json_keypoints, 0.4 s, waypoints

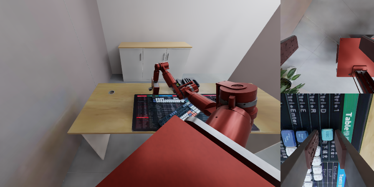R 529 -573 19, 0 0 -100, 77 -64 0, 24. L 445 412 78, -2 0 -100, 0 -100 0, 94. Base. Head -40 40. Camera 93 -36 631, 59 -49 -64, -65 -76 0
{"right": {"points": [529.3, -572.4, 138.9, 512.2, -558.6, 19.0, 545.8, -586.4, 18.9]}, "left": {"points": [447.3, 412.3, 197.8, 445.3, 354.8, 78.0, 445.3, 468.8, 77.6]}, "base": [0.0, 0.0, 0.000], "head": [-0.697, 0.698]}

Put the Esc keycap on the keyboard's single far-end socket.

{"right": {"points": [529.5, -572.5, 138.3, 521.5, -566.1, 18.3, 536.9, -578.8, 18.3]}, "left": {"points": [447.3, 412.2, 197.7, 445.2, 354.7, 78.0, 445.3, 468.7, 77.5]}, "head": [-0.695, 0.696]}
